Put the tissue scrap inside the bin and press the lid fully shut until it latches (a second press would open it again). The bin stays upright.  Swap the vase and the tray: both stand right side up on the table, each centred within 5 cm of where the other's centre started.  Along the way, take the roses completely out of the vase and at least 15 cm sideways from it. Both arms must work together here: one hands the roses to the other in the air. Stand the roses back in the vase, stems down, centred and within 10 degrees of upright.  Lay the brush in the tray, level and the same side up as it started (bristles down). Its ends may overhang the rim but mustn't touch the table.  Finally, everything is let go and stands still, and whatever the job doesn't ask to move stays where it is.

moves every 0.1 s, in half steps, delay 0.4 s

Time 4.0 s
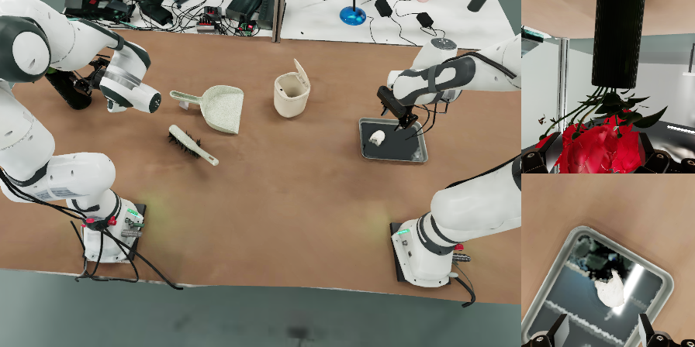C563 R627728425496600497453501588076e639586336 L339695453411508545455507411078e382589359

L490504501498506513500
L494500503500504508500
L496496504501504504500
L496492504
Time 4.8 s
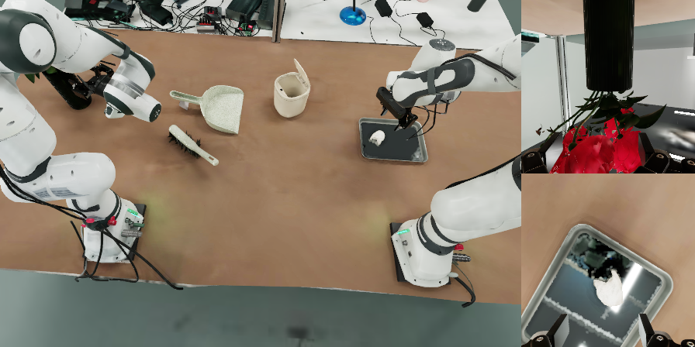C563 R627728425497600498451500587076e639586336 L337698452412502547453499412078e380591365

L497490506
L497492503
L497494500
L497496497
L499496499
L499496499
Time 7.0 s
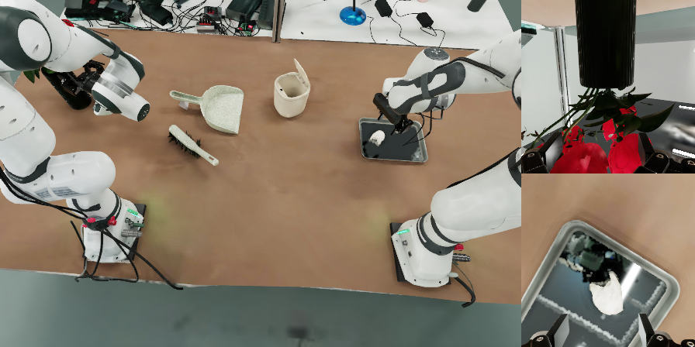C563 R627742425497600499451500587076e638590347 L323695457413498549451499413078e376592366

R502528511 L441520546
R502528509 L440520544
R502530509 L443518547
R502522509 L450516546
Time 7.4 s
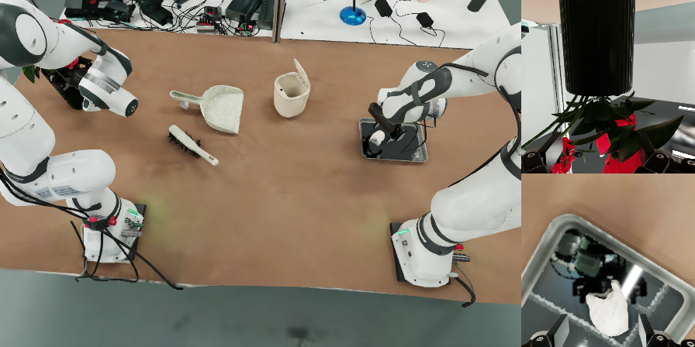C563 R627749425497600498451500587076e638593354 L315696461413498549451500413078e372593368

R502516509 L453514543
R502508509 L469514534
R504502510 L483514526
R502498509 L495514521
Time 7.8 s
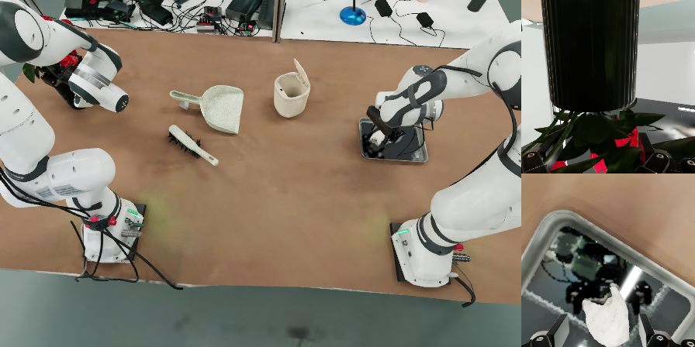C563 R627753425497600498450500587076e637595358 L306696465413498549451500413078e369594370

R504498507 L499514517
R504498507500504500460 L499510514
R504498507500504500460 L498506510
R504498507500504500460 L498504507
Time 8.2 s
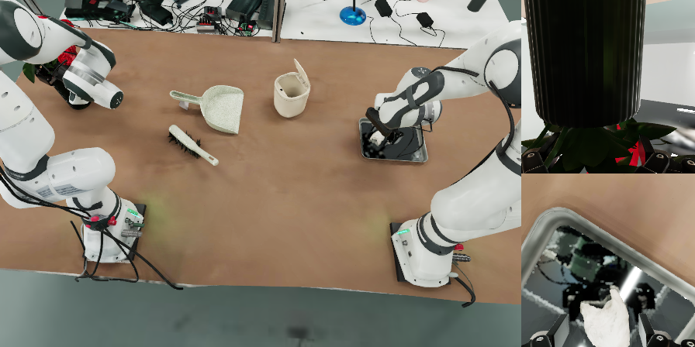C563 R626754425497600498450500587076e637596359 L302697468412499548452501412078e367596372

R503498506500504500460 L500502506
R504500504500504500460 L498502504
R504500504500504500460
R504500504500502500460
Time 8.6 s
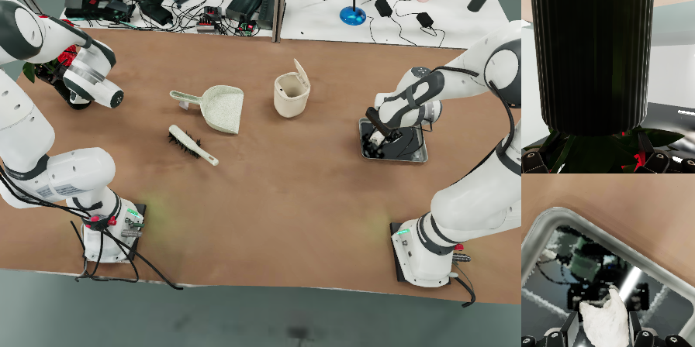C563 R626754425497600498450500587044e637596359 L302698469413500549451500413078e367596372

R503500503
R503500503
R503500503
R503500503
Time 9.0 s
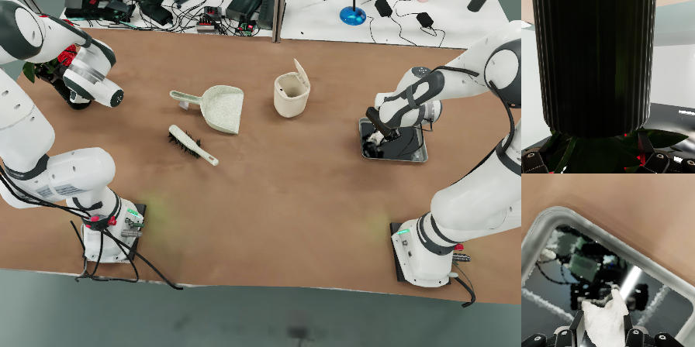C563 R627754425497600498450500587044e637596359 L302698469413500548452500413078e367596373

R503500503 L500500500500500500460
R503500503 L500500500500500500460
L500500500500500500460
L500500500500500500460
L500500500500500500460
L501500499500500500462
R494500500 L501500499500500500462
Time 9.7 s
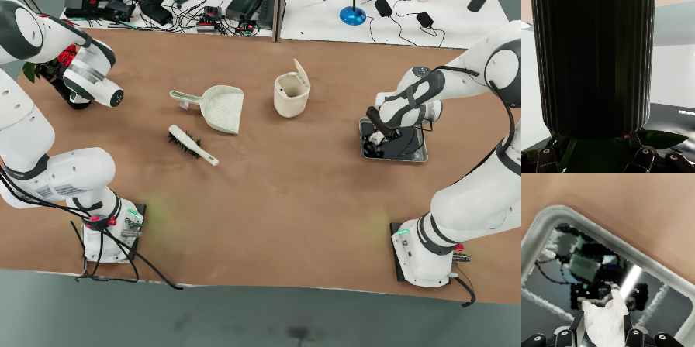C563 R627754426497600498451500587044e637596359 L302698469413500548452500413044e367596373

R496500498 L501500499500500500462
R497500500
hold
hold
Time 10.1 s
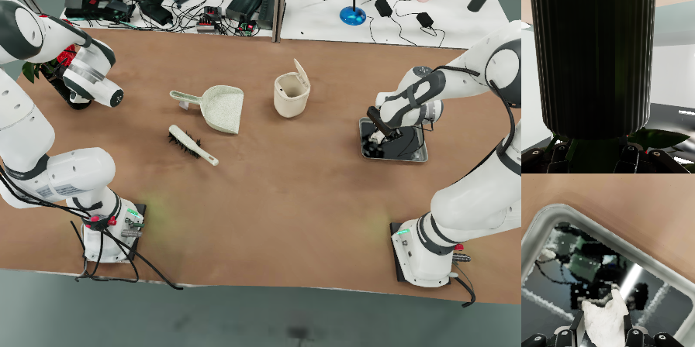C563 R627754426497600498451500587044e638596359 L302698469413500548452500413039e367596373

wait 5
R499474499
R499448499
R484408504 L501472499
R471370507501502499490 L501444499
R439356513506502497490 L501396499
R413358518509502495490 L500350497
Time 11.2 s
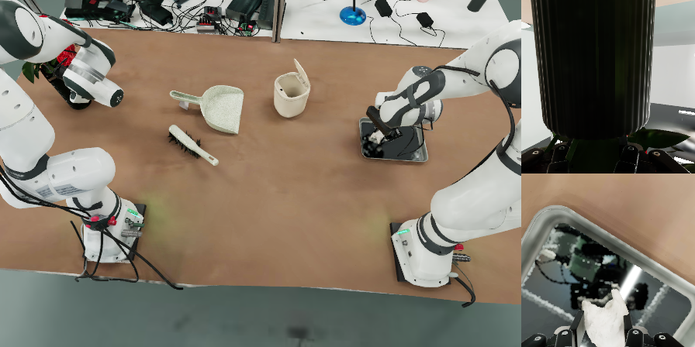C563 R627754426497600498451500587044e638595358 L302698469413500548452500413039e367596372

R392372518510500493490 L499316490
R418414508507500496490 L499348482
R415424511507500496490 L500348473
R416424518506500495490 L498352469
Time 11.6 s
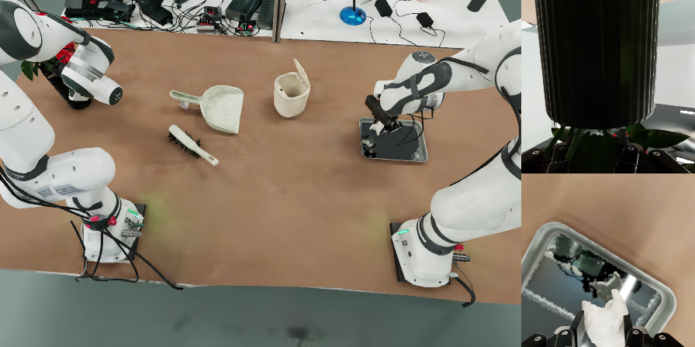C563 R620739431498600499452500588044e637591351 L302692471413501550450498413039e368594368

R403412524506500495490 L498344469501494499490
R388396529506500495490 L498330469501494499490
R384388530509500495490 L498320472503494497490
R398396525509500495490 L507354469506490492490
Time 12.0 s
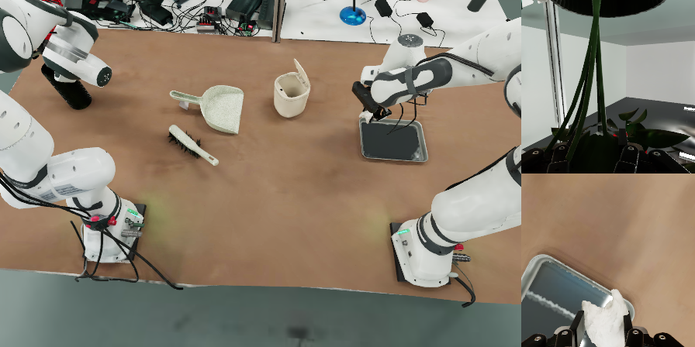C563 R604726435501600503453498588044e634589344 L302668473414500550450498414039e374587352

R413408520506500495490 L513394464508484485490
R426418517504500496490 L520430463509480481490
R450442511 L518460472508484485490
R449446512503500497490 L525484477509484483490
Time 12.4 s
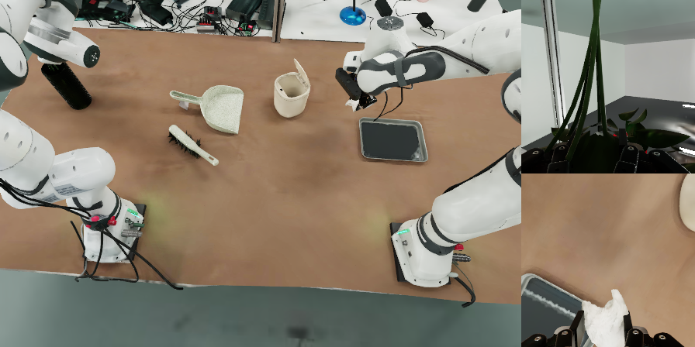C563 R587713440503600506453496588044e631589343 L302646471412501548452500412039e378585340

R443448515503500497490 L527500473511480479490
R429444517503500494490 L531508466512476478490
R439456513 L525498471511480485490
R431458517 L525496471511478485490
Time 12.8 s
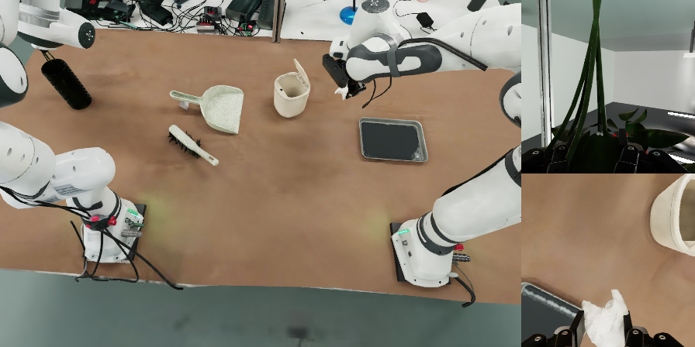C563 R580705443505600508454495588044e630589343 L304641468410506543458506410039e381584334

R428458520501498499490 L524500467511476482490
R423450525503498497490 L527506464514472479490
R436462519 L524500473511478485490
R428464520502498496490 L524504473511478485490
